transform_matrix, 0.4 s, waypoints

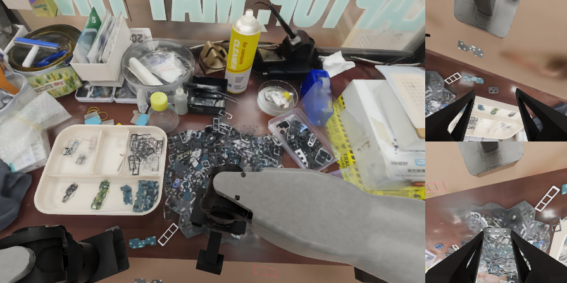R 404 -47 53, -1 -1 -100, 27 96 -1, 51. L 327 179 79, 0 1 -100, -31 95 1, 75. Camera 323 -8 586, 45 -6 -89, -4 -100 5
right matrix: -0.963 0.268 -0.013 0.404 0.268 0.963 -0.007 -0.047 0.010 -0.010 -1.000 0.053; gripper: 0.051
left matrix: -0.949 -0.314 0.000 0.327 -0.314 0.949 0.014 0.179 -0.005 0.014 -1.000 0.079; gripper: 0.075

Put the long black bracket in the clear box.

right matrix: -0.813 0.582 -0.004 0.484 0.582 0.813 -0.010 -0.157 -0.002 -0.011 -1.000 0.066; gripper: 0.040
left matrix: -0.999 0.051 0.004 0.281 0.051 0.999 -0.003 0.111 -0.004 -0.003 -1.000 0.073; gripper: 0.082
